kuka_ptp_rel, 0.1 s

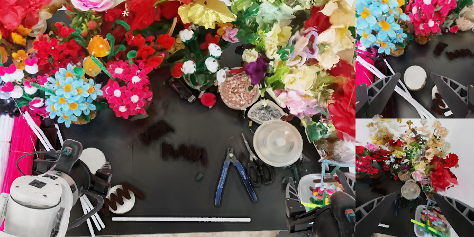R joints -137 -77 88 -109 5 3 -1, 265 -209 185, 83 9 -55, 13 -99 3, 82. L joints 105 -71 -80 -82 -4 28 -13, 342 207 69, 52 -21 -83, -35 -94 1, 71. Camera 100 34 1057, 31 -1 -95, -3 -100 0

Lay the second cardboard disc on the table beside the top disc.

L: PTP_REL {A1 -0.07, A2 -0.04, A3 0.06, A4 0.18, A5 0.03, A6 -0.10, A7 -0.02}
L: GRIP(72.0)
